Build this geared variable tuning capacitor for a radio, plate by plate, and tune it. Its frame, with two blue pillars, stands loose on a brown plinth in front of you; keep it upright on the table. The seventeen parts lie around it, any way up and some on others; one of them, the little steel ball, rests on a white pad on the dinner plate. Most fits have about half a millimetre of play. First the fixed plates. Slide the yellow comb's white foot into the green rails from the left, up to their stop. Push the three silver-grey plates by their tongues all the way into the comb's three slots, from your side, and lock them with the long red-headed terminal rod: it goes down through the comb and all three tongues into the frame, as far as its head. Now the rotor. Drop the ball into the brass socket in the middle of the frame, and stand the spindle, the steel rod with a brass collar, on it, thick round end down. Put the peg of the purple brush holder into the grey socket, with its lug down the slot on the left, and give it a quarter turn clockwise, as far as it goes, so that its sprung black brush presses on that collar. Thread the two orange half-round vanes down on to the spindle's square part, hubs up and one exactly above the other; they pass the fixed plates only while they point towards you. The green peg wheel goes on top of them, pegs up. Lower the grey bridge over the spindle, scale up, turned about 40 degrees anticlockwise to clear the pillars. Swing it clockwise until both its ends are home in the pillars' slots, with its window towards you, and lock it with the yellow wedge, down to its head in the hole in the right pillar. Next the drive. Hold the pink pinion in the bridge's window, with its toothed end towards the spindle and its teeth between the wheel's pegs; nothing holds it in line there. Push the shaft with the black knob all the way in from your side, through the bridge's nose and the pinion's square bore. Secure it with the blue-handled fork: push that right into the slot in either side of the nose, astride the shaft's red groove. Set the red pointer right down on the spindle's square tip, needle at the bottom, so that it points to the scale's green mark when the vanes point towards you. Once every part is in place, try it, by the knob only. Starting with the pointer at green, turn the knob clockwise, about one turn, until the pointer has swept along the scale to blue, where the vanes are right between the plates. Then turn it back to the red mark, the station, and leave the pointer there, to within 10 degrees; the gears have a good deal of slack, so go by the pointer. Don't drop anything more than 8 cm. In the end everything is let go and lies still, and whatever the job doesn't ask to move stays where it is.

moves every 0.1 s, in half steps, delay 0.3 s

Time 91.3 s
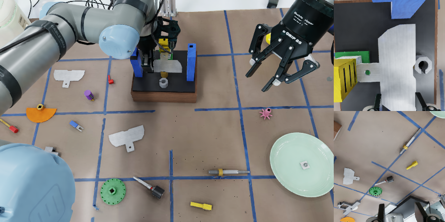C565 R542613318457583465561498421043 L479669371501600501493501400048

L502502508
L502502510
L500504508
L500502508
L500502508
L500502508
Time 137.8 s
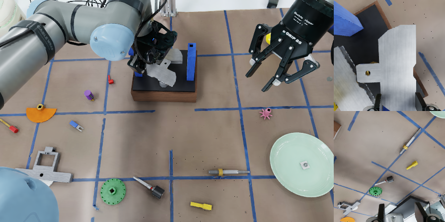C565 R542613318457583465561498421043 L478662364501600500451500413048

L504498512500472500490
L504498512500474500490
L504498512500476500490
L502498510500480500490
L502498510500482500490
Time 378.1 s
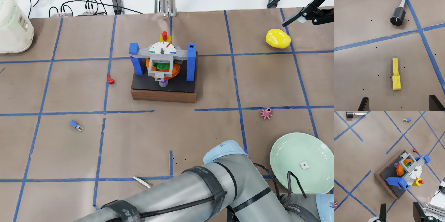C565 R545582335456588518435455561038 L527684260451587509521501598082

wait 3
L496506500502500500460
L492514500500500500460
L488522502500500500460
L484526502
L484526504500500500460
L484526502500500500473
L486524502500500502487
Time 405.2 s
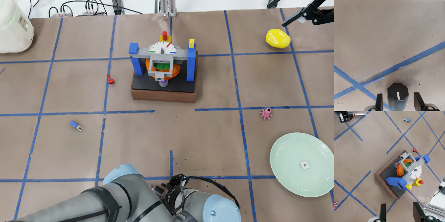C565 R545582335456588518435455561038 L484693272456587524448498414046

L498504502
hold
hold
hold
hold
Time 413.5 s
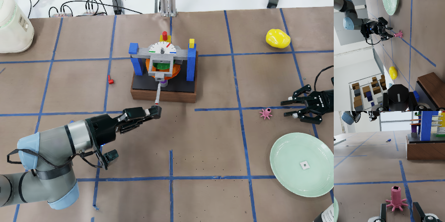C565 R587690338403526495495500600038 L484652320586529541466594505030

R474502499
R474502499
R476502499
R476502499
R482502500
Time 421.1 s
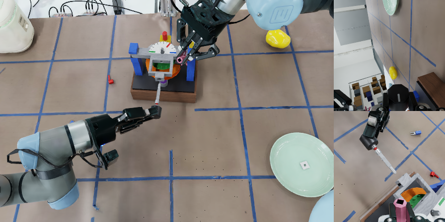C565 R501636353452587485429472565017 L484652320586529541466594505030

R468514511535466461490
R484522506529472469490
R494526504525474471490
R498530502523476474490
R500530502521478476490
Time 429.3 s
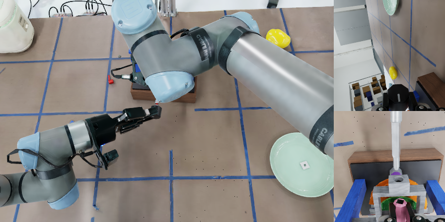C565 R488649358507595532401504510017 L484652320586529541466594505030

R500504500498500498490
R502506500496500496490
R502508500
R500512500
R500514498
R498514498
R498512498
R498512500
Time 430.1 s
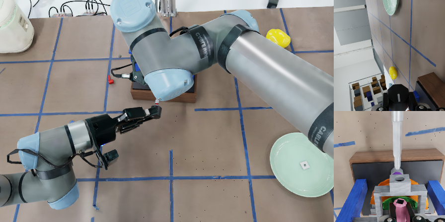C565 R488649358508595531401505510017 L484652320586529541466594505030

R500514500
R500514500
R500516500
R500500500
hold
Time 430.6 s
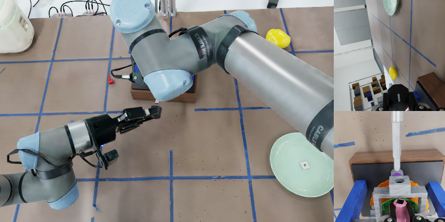C565 R488650358508595531401505510017 L484652320586529541466594505030

hold
hold
hold
hold
hold
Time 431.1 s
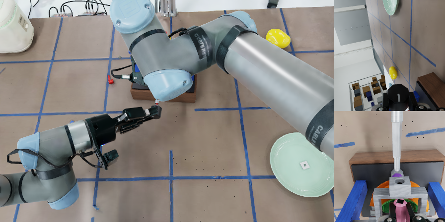C565 R488650358508595531401505510017 L484652320586529541466594505030

hold
hold
R500498500
R500494500
R500494500
R500494500
R500496500
R500496500
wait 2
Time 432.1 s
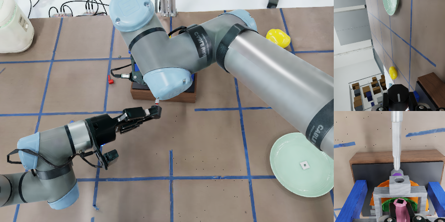C565 R488650358508595530401505510017 L484652320586529541466594505030

R500498500500500506490
R500498502500500510490
R500502502498500514490
R500506502498500516490
R500510502498500512490
R500512500498500508490
R500512500
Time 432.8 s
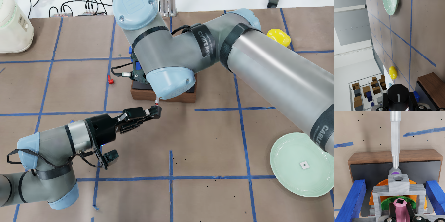C565 R488649358505595530401502510017 L484652320586529541466594505030

R500514500
R502512500
R502512500
R502514500
R500500500
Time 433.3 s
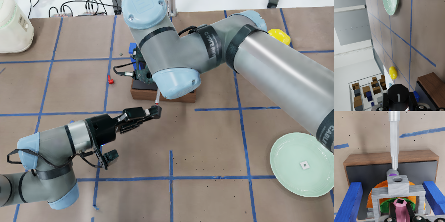C565 R488650358501596530401498510017 L484652320586529541466594505030

hold
hold
hold
hold
hold
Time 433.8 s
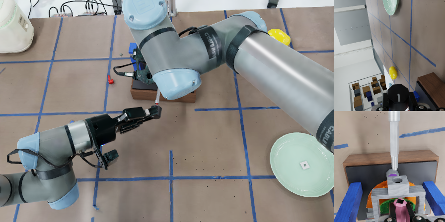C565 R488650358501596530401498510017 L484652320586529541466594505030

hold
hold
R500500500
R500494500
R500494500
R500494500
R500496500
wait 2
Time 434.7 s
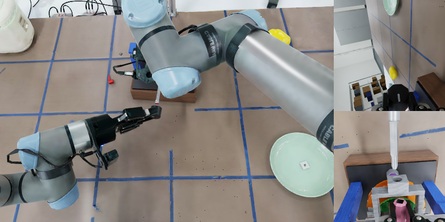C565 R488650358501596529401498510017 L484652320586529541466594505030

hold
R502500498
R502504494496500500490
R502508494
R502512494
R502512498
R500512500
R500514500
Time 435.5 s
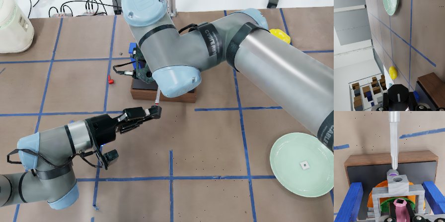C565 R488649357501596529401498510017 L484652320586529541466594505030

R500514500
R500514500
R500516500
R500516500
R500516500
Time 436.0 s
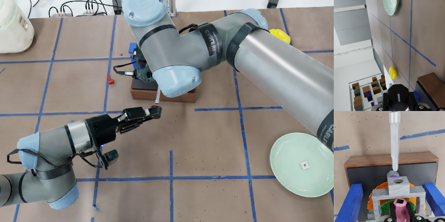C565 R488650357501596528401498510017 L484652320586529541466594505030

R500516500
R500516500
R502516500
R502516500
R502516500
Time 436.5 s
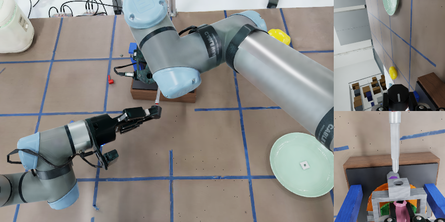C565 R488651357501596528401498510017 L484652320586529541466594505030

R500514500
R500512498
R500510498
R500508498
R500508498
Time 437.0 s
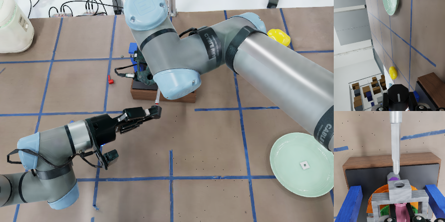C565 R488653358501596528401498510017 L484652320586529541466594505030

R500506500
R500506500
hold
hold
hold
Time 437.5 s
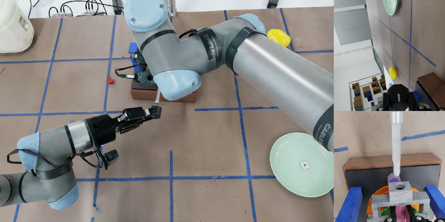C565 R488653357501596528401498510017 L484652320586529541466594505030

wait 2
R500494500
R500492500500498500490
R500492500
R500492500
R500492500
R500492500
R500494500
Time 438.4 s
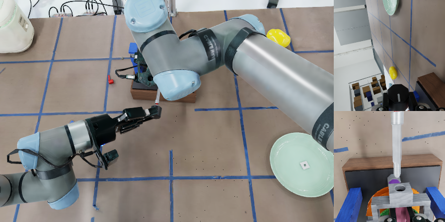C565 R488654357501596527400498510017 L484652320586529541466594505030

R500496502
hold
hold
hold
hold
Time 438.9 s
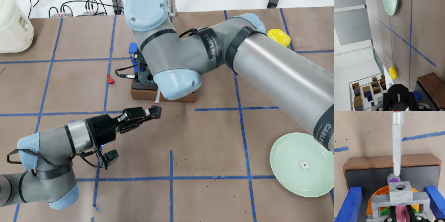C565 R488653357501596527400498509017 L484652320586529541466594505030

L500500502502498504490
L500500504502498510490
L500500504504496510490
L500498506502498510490
L500498506502498508490
L500500506502498506490
L500498508502498506490
L500498510502498506490
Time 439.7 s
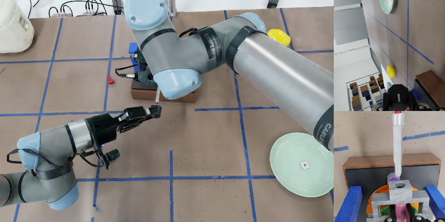C565 R488653357501596528400498509017 L484652321585532543463593505030

L500498508
L500498508
L500498508
L502498508
L502498508
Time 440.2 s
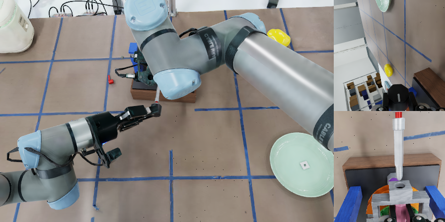C565 R488653358501596527400498509017 L484652322583534544460591505030

L502498508
L500500510
L500500510
L500500508
L500500508
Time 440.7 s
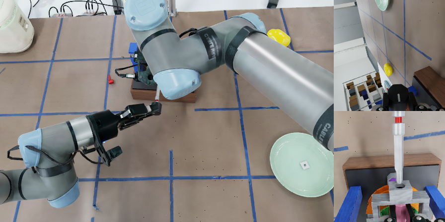C565 R488653358501596527400498509017 L485652323583534544459591506030

L502500508
L502502508
L502502508
L500502508
L500500510
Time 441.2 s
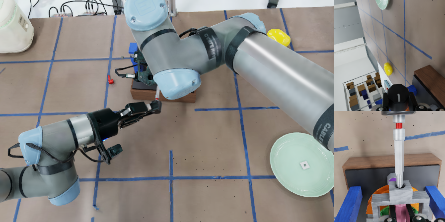C565 R488653357501596527400498509017 L485652324583534544459591506030

L500500510
L500500508
L500500508
L500500508
L502500508
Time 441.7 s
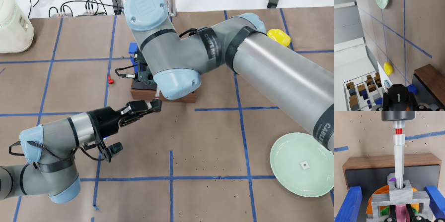C565 R488653357501596527400498509017 L485652326583534544459591506030

L502500508
L502500508
L500500510
L500500510
L500502508
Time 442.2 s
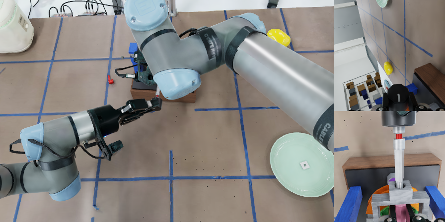C565 R488653357501596527400498509017 L485652327583534544459591506030

L500502508
L502502508
L502500508
L502500508
L500500510
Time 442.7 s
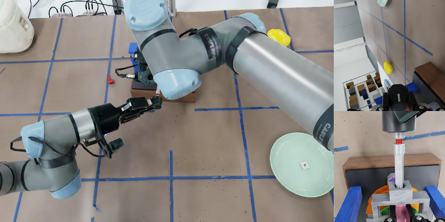C565 R488653357501596527400498509017 L485652328583534544459591506030

L500500510
L500500510
L500500508
L500500508
L500500508
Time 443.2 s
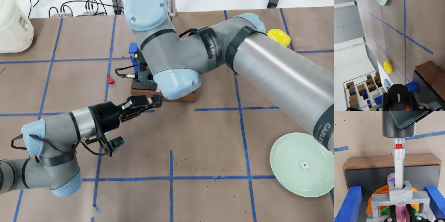C565 R488653357501596527400498509017 L485652329583534544459591506030

L502502508
L502502508
L502500508
L502500508
L500500510
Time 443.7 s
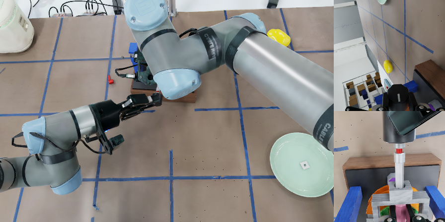C565 R488653357501596527400498509017 L485652330583534544459591506030

L500500508
L500500508
L500500508
L502500508
L502500508
